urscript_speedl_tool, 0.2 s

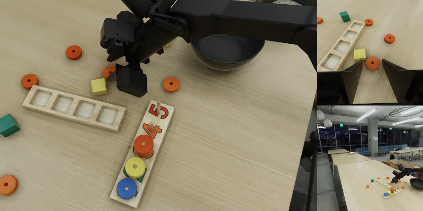R -107 520 353, -69 72 -4, -7 -1 100, 47. Camera 549, -1 89 45, 100 1 0

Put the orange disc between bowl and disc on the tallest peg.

speedl(in_tool([-0.015, 0.004, 0.012, 0.00, 0.00, 0.00]), a=5)
rq_move(112)
